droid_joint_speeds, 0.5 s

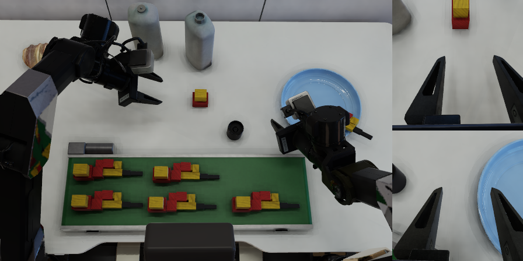R joints 18 95 -29 -26 1 -7, 331 -213 71, 73 28 -62, 42 -90 8, 52. L joints -19 132 -104 42 -47 62, 395 78 78, 0 -77 -64, -100 -1 0, 53. Camera 1 2 865, 35 -2 -94, 0 -100 2

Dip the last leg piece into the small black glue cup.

[-0.58, -0.07, -0.28, 0.70, 0.57, -0.67, 0.46, 0.00, 0.00, 0.00, 0.00, 0.00, 0.00, 0.44]
